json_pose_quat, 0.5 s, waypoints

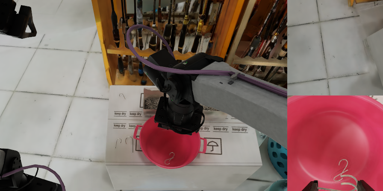R 236 -44 116, 13 2 -99, 1 -100 -2, 28. L 275 362 313, 48 2 -88, 2 -100 -2, 90. Camera -73 -47 676, 56 16 -82, 27 -96 0
{"right": {"position": [0.236, -0.044, 0.116], "rotation": [0.009, -0.998, -0.003, -0.066], "gripper": 0.028}, "left": {"position": [0.275, 0.362, 0.313], "rotation": [0.010, -0.969, -0.009, -0.247], "gripper": 0.090}}

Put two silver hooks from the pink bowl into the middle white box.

{"right": {"position": [0.348, -0.036, 0.090], "rotation": [0.007, -0.987, -0.100, -0.124], "gripper": 0.017}}
